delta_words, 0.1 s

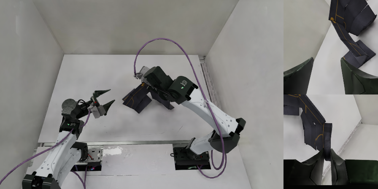R 124 627 408, -6 68 73, 52 -60 60, 12. L -138 687 377, 88 -3 47, 36 68 -64, 54. Camera 955, 3 87 49, 100 -3 0

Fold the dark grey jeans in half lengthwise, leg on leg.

R right 4 up 19 away 5 tipaway 5 ccw 12 tipright 9 close 12 L right 0 tipaway 0 open 1
